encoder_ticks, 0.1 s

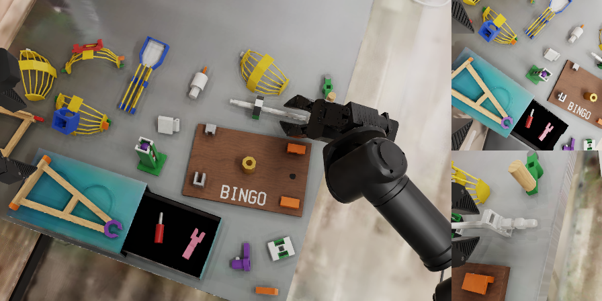R joints -38 -30 42 -98 -158 -49 -54, 581 -105 36, 46 40 -80, -89 25 -38, 32. L joints -113 77 -94 -107 17 49 -92, 435 363 272, 7 -25 -97, -96 -27 0, 108. Camera 154 42 1013, 33 0 -94, -1 -100 0
1615,1703,2529,937,247,1492,1431,32,762,2925,975,831,2245,2602,1004,108

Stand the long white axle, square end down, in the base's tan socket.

1613,1708,2532,945,248,1498,1435,32,762,2925,975,831,2245,2602,1004,108
